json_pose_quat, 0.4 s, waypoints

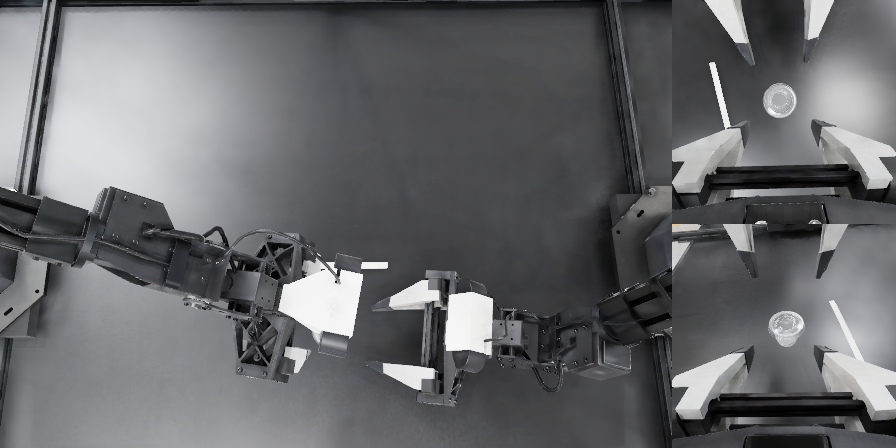R -94 -59 46, 10 93 -36, 99 -11 -1, 61. L -79 31 93, -7 -39 -92, -98 18 0, 64. Camera -173 -12 789, 29 1 -96, 0 -100 -1
{"right": {"position": [-0.094, -0.059, 0.046], "rotation": [0.379, -0.618, -0.548, -0.419], "gripper": 0.061}, "left": {"position": [-0.079, 0.031, 0.093], "rotation": [0.156, 0.626, -0.753, 0.129], "gripper": 0.064}}

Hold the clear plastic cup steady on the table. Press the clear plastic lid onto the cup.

{"right": {"position": [-0.097, -0.082, 0.065], "rotation": [0.383, -0.613, -0.552, -0.416], "gripper": 0.062}, "left": {"position": [-0.078, 0.049, 0.120], "rotation": [0.155, 0.626, -0.753, 0.130], "gripper": 0.066}}
